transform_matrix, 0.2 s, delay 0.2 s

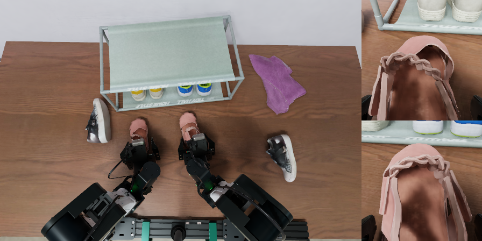R 319 -48 28, 88 19 -43, 21 -98 0, 89. L 298 153 34, 90 17 -41, 19 -98 1, 87. Camera 150 6 848, 28 -1 -96, 2 -100 1
right matrix: 0.417 0.208 0.885 0.319 0.092 -0.978 0.187 -0.048 0.904 0.003 -0.427 0.028; gripper: 0.089
left matrix: 0.400 0.194 0.896 0.298 0.092 -0.981 0.171 0.153 0.912 0.014 -0.410 0.034; gripper: 0.087

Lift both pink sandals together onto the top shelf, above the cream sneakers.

right matrix: 0.400 0.227 0.888 0.322 0.102 -0.974 0.203 -0.044 0.911 0.009 -0.413 0.030; gripper: 0.043
left matrix: 0.416 0.179 0.891 0.295 0.066 -0.984 0.166 0.153 0.907 -0.010 -0.421 0.028; gripper: 0.043
